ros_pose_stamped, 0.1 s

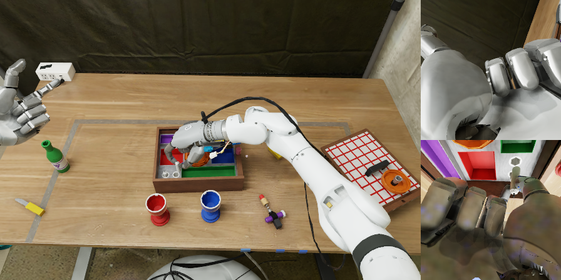R 519 83 97, -16 20 -97, -67 -74 -5, 9, tips -58 -156 223, -56 -173 224, -31 -147 129, -10 -149 125, 9 -156 118. L 525 339 441, 53 -75 40, 45 -15 -88, 95, tips -64 112 217, -67 226 217, -20 150 122, 1 151 118, 20 157 110. Camera 26 -13 889, 59 0 -80, -1 -100 0
right_pose: {position: {x: 0.5192, y: 0.0833, z: 0.0966}, orientation: {x: -0.927, y: 0.352, z: 0.112, w: 0.067}}
right_gripper: {position: 0.0092}
right_thumb: {thumb_x: -0.0578, thumb_y: -0.1557, thumb_z: 0.2231}
right_index: {index_x: -0.0559, index_y: -0.1730, index_z: 0.2244}
right_middle: {middle_x: -0.0308, middle_y: -0.1467, middle_z: 0.1295}
right_ring: {ring_x: -0.0100, ring_y: -0.1487, ring_z: 0.1254}
right_little: {little_x: 0.0092, little_y: -0.1557, little_z: 0.1175}
left_pose: {position: {x: 0.5248, y: 0.3389, z: 0.4415}, orientation: {x: -0.091, y: 0.542, z: -0.753, w: 0.363}}
left_gripper: {position: 0.0949}
left_thumb: {thumb_x: -0.0642, thumb_y: 0.1115, thumb_z: 0.2174}
left_index: {index_x: -0.0673, index_y: 0.2257, index_z: 0.2166}
left_middle: {middle_x: -0.0199, middle_y: 0.1495, middle_z: 0.1218}
left_ring: {ring_x: 0.0009, ring_y: 0.1513, ring_z: 0.1181}
left_little: {little_x: 0.0203, little_y: 0.1568, little_z: 0.1096}

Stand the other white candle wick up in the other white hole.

right_pose: {position: {x: 0.5185, y: 0.0887, z: 0.0916}, orientation: {x: -0.929, y: 0.347, z: 0.113, w: 0.067}}
right_gripper: {position: 0.0000}
right_thumb: {thumb_x: -0.0579, thumb_y: -0.1555, thumb_z: 0.2232}
right_index: {index_x: -0.0558, index_y: -0.1727, index_z: 0.2243}
left_pose: {position: {x: 0.5247, y: 0.3388, z: 0.4416}, orientation: {x: -0.090, y: 0.542, z: -0.752, w: 0.363}}
left_gripper: {position: 0.0950}
left_thumb: {thumb_x: -0.0642, thumb_y: 0.1115, thumb_z: 0.2173}
